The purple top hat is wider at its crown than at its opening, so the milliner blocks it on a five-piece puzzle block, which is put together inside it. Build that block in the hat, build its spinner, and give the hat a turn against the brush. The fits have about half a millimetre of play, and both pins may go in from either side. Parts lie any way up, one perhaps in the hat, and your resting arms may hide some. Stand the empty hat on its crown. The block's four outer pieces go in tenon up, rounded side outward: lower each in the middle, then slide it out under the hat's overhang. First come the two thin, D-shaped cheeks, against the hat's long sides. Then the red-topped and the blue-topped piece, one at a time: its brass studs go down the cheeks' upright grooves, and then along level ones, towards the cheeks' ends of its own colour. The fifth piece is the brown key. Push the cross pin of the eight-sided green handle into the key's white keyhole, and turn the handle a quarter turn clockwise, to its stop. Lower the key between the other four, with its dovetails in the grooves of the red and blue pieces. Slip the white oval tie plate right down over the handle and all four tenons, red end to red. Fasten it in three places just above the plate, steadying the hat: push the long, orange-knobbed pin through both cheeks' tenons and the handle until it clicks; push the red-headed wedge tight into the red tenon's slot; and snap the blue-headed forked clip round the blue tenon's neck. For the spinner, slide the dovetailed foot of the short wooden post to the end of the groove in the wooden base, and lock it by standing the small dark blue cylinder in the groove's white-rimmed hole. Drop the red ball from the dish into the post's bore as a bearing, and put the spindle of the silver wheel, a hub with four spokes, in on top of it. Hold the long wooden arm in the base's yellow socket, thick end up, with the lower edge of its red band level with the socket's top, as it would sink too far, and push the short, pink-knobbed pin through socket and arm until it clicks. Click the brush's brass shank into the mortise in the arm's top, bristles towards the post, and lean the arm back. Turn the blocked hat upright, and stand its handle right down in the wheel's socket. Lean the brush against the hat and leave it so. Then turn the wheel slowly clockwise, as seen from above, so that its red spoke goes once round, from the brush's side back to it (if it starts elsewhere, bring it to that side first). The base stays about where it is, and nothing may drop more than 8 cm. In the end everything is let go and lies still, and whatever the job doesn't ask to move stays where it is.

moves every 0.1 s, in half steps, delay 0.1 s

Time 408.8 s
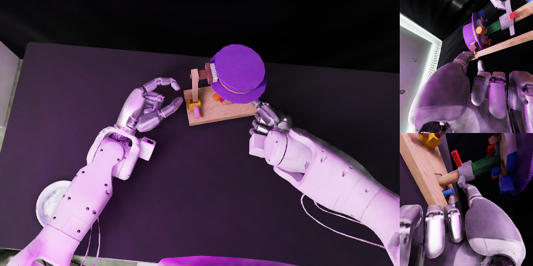C576 R530718328427518566468406490035e597652233 L484692321597490523478515596021e414681214

R495502490
R495500490
R495500492e500492504
R493500493e499492506
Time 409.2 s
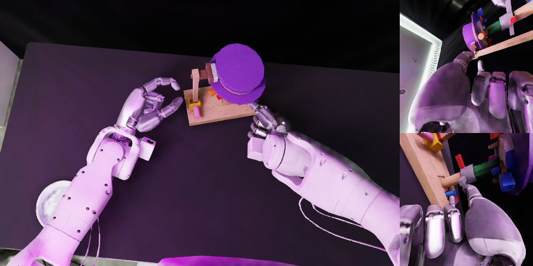C576 R529719326427518566468406490035e597653233 L484692321597490523478515596021e414681214

R491498493
R491500493
R491500493
R491500495
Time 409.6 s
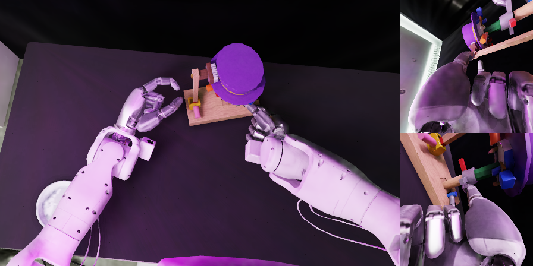C576 R527719324427518566468406490035e597652233 L484692321597490523478515596021e414681214

R491500495
R489500495
R497500494
R503500494
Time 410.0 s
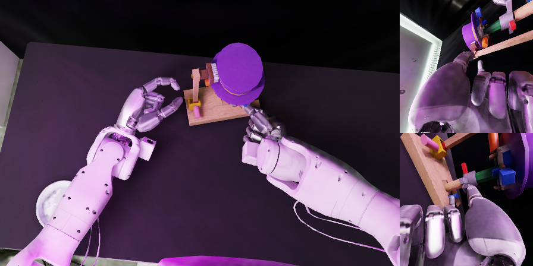C576 R526718323427518566468406490035e597652233 L484692321597490523478515596021e414681214

R509500493
R507500493e504486504
R508502495e503486506
R506498497
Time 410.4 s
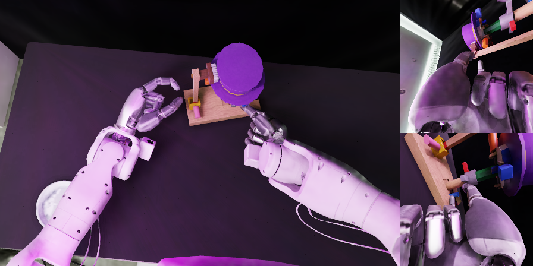C576 R527719322427518566468406490035e598651233 L484692321597490523478515596021e414681214

R504500498
R504500498
R506500495
R508500495
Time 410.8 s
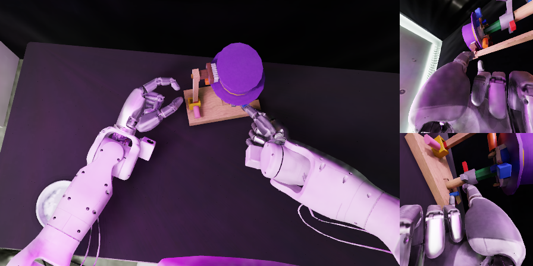C576 R528719321427518566468406490035e599650233 L484692321597490523478515596021e414681214

R506500495
R506500495
R506500495
R506500495e502488504
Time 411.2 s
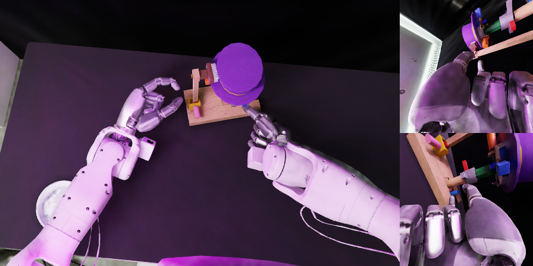C576 R529719320427518566468406491035e600650232 L484692321597490523478515596021e414681214

R506500495e502488504
hold
hold
hold
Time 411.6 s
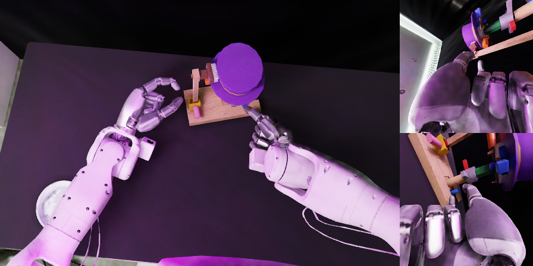C576 R530719319427518566468406490035e601648232 L484692321597490523478515596021e413681214

hold
R505492493500502500513 L492492497498500500521
R511482487500502500513 L483482496498500500521
R515480486500500500508 L479480494500500502511
R511486491 L485488496
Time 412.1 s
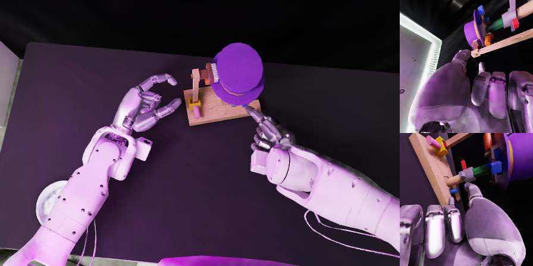C576 R531716317428518567468406491047e603647231 L482689320597490523478515596040e411680213

R511486489500500500511 L485488496500500500518
R513482487500500500511 L483482494500502500518
R515480486500500498506 L481480494500500500510
R511486489 L487486495
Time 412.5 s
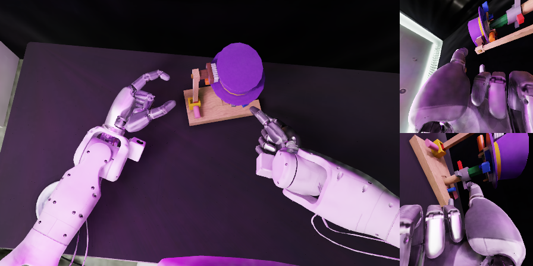C576 R534712314427518566468406491057e606645228 L478685319597490523479515597057e408678212

R506496495 L494496499
Re499490506
Re497490506
hold
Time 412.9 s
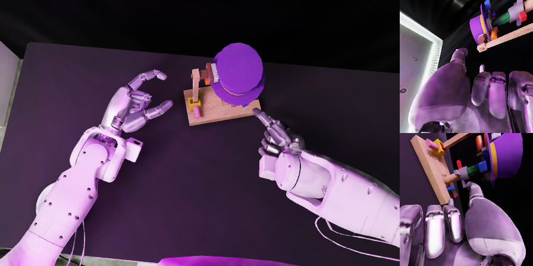C576 R534712314428518566467406491057e607643228 L478685319597490523478515596058e407678211

hold
hold
hold
hold
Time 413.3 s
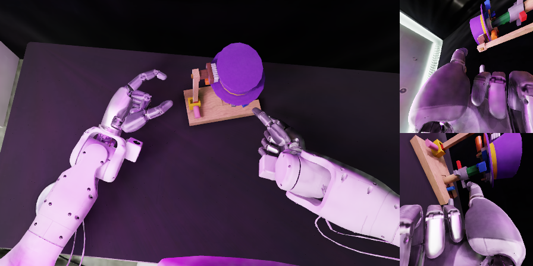C576 R534712314428518566468406491057e607643228 L478685319597490523478515596058e407678211

hold
hold
hold
hold
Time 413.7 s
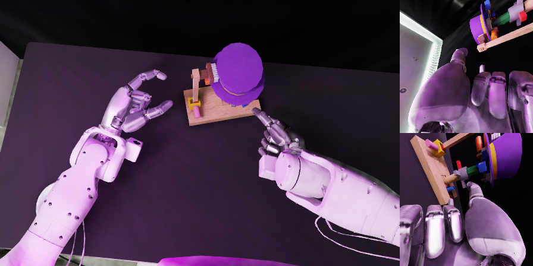C576 R534712314428518566467406491057e607643228 L477685319597490523478515596058e407678211

hold
hold
hold
hold
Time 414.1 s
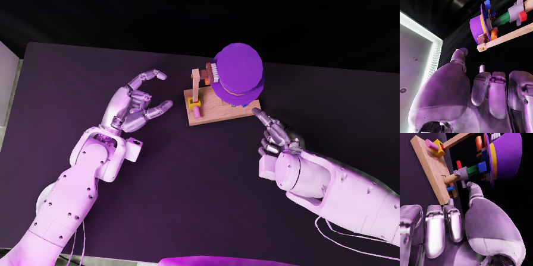C576 R534712314428518566467406491057e607643228 L477685319597490523478515596058e407678211

done
